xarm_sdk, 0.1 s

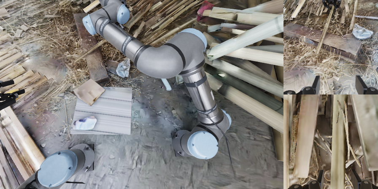R 827 14 121, 28 -21 -94, -83 -55 -12, 48. L 334 466 285, 62 -51 -60, -70 -70 -14, 60. Camera 75 -1 765, 33 -11 -94, -13 -99 7
right.set_servo_cartesian([827.2, 14.2, 121.4, -172.4, -19.0, -58.8])
right.set_gripper_position(466)
left.set_servo_cartesian([334.5, 465.9, 284.5, -167.3, -52.0, -55.2])
left.set_gripper_position(583)

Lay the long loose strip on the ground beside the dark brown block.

right.set_servo_cartesian([827.2, 14.2, 117.3, -172.7, -18.9, -58.7])
right.set_gripper_position(467)
left.set_servo_cartesian([334.5, 466.0, 284.5, -167.2, -52.1, -55.2])
left.set_gripper_position(584)
